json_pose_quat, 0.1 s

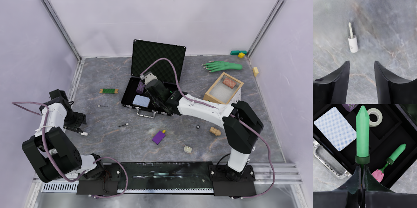R 341 44 127, 70 33 -64, 53 -84 15, 4. L 208 417 69, 9 22 -97, 97 -24 3, 37. Camera -112 15 859, 49 3 -87, 1 -100 -3
{"right": {"position": [0.341, 0.044, 0.127], "rotation": [0.052, -0.860, -0.280, -0.423], "gripper": 0.004}, "left": {"position": [0.208, 0.417, 0.069], "rotation": [0.060, -0.780, -0.615, -0.102], "gripper": 0.037}}

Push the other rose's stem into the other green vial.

{"right": {"position": [0.352, 0.029, 0.106], "rotation": [0.015, -0.915, -0.166, -0.368], "gripper": 0.000}, "left": {"position": [0.201, 0.422, 0.062], "rotation": [0.085, -0.776, -0.618, -0.092], "gripper": 0.036}}
